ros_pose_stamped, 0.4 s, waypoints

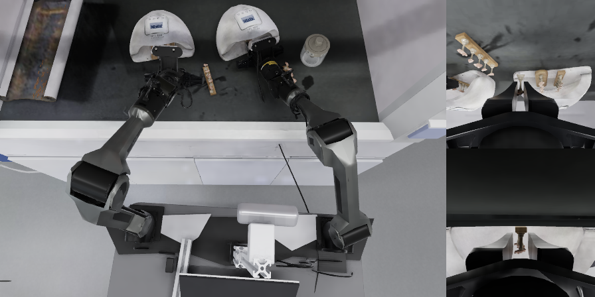R 604 -22 28, 87 40 -30, -42 91 0, 18. L 433 201 99, 67 -1 -74, 2 100 0, 9. Camera -44 40 852, 31 2 -95, 5 -100 0
right_pose: {position: {x: 0.6042, y: -0.0216, z: 0.0284}, orientation: {x: -0.172, y: 0.787, z: 0.125, w: 0.579}}
right_gripper: {position: 0.0184}
left_pose: {position: {x: 0.4328, y: 0.2006, z: 0.0988}, orientation: {x: 0.008, y: 0.933, z: -0.005, w: 0.360}}
left_gripper: {position: 0.0087}

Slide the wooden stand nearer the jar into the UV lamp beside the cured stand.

right_pose: {position: {x: 0.5544, y: -0.0430, z: 0.0500}, orientation: {x: -0.171, y: 0.780, z: 0.127, w: 0.588}}
right_gripper: {position: 0.0231}
left_pose: {position: {x: 0.4328, y: 0.2006, z: 0.0989}, orientation: {x: 0.008, y: 0.933, z: -0.005, w: 0.360}}
left_gripper: {position: 0.0076}
